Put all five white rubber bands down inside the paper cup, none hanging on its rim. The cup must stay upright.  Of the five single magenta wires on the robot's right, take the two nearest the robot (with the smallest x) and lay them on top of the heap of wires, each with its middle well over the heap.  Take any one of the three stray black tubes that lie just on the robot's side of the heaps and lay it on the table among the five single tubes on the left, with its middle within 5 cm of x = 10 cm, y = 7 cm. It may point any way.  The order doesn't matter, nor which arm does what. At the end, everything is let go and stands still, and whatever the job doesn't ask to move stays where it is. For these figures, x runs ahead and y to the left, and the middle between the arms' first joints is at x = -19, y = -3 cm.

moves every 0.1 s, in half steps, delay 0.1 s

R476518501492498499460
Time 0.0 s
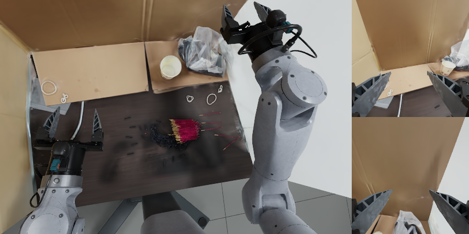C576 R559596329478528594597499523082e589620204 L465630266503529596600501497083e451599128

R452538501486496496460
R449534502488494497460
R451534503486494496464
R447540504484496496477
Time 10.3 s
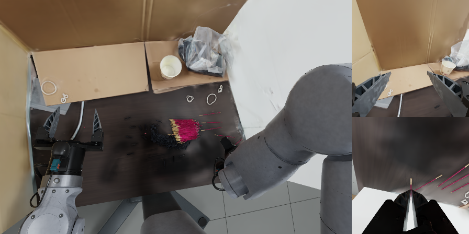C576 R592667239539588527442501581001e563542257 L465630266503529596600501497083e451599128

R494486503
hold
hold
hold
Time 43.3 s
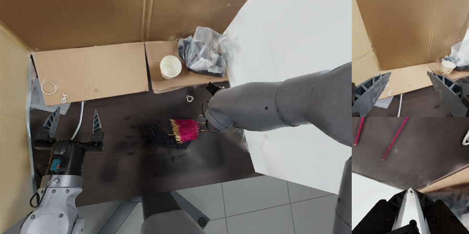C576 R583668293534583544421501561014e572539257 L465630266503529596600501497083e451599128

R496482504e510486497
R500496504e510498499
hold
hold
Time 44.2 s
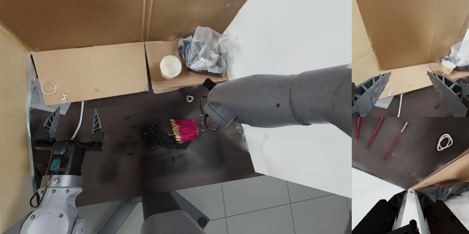C576 R575663295531587539421500561014e572532255 L465630266503529596600501497083e451599128

R448470518487498509490
R432462530489496511490
R434460531488496513490
R435462527486498513490
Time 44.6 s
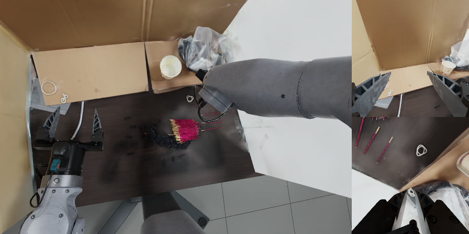C576 R564657297524593529420502559014e570527254 L465630266503529596600501497083e451599128

R436460531489498511490
R459476522495498507490
R460478520495498507490e506502501
R446474518489498509490
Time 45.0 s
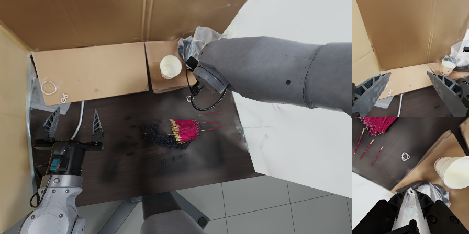C576 R554652300518596522419502558014e569526253 L465630266503529596600501497083e451599128

R433468527489498511490
R431478526485498512490
R427488526482498514490
R437494525485498512490
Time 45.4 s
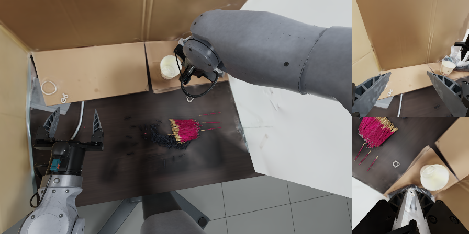C576 R540647305509599511418501557014e568529254 L465630266503529596600501497083e451599128

R439506521484496514490
R433516521482496516490
R458516513489500509490
R481528508e495542507
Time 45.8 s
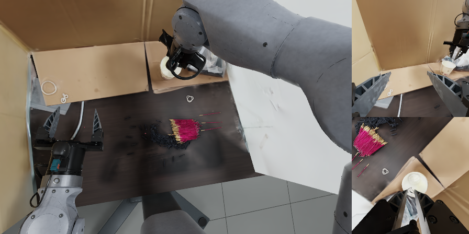C576 R529648309500600500417500556014e565539257 L465630266503529596600501497083e451599128

R492538503e497542506
R494548499
R500548500
R500530500
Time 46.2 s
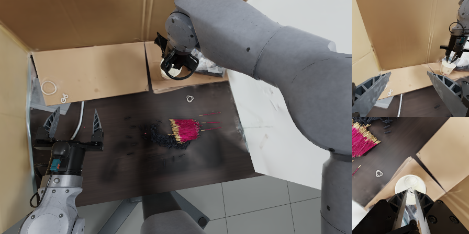C576 R528656309500600500417500556014e564546258 L465630266503529596600501497083e451599128

R502526500
R500524502
R502528498
R502520500
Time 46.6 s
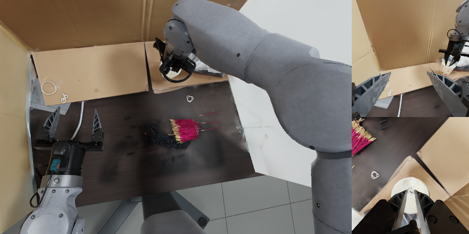C576 R528661309500600500417500556014e563550258 L465630266503529596600501497083e451599128

R502516502
R500516502
R500516500
R502516500
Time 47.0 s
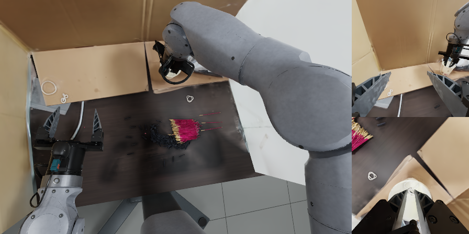C576 R528664309500600500417500556014e562553258 L465630266503529596600501497083e451599128

R502516502
R502510502
hold
hold
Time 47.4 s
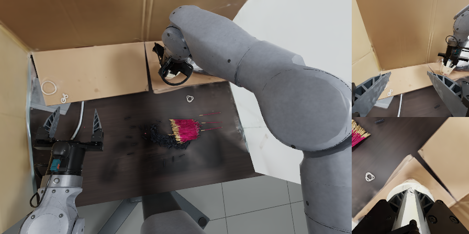C576 R528666309500600500417500556014e561555258 L465630266503529596600501497083e451599128

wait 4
R500500500500500500514
R500500500500500500506
hold
hold
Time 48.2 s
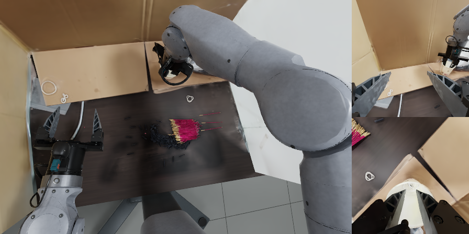C576 R528666309500600500417500556020e561554258 L465630266503529596600501497083e451599128

hold
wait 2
R500474500
R500450500
R500430504
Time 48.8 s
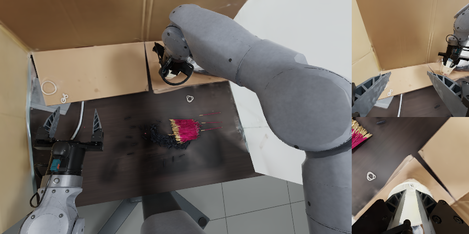C576 R528662309500600500417500556020e562550258 L465630266503529596600501497083e451599128

R500426502
R516434484506502497519
R534444466511502491519
R548470449515502488511
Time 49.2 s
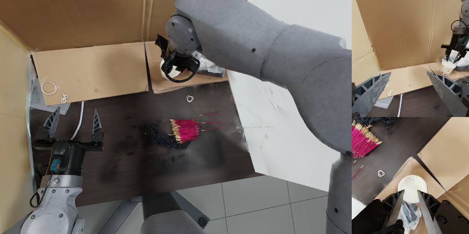C576 R531650305503600504418500557037e566538257 L465630266503529596600501497083e451599128

R552492448518504486500e538444486
R546504447514504487500e531466491
R534520452513504491500
R535534456517504488500
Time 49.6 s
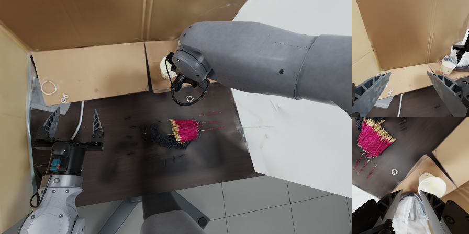C576 R540651297512598517419500559038e571530255 L465630266503529596600501497083e451599128

R537538454514504487500
R527538459509502489500
R522534470509502491500
R515532474507500493500
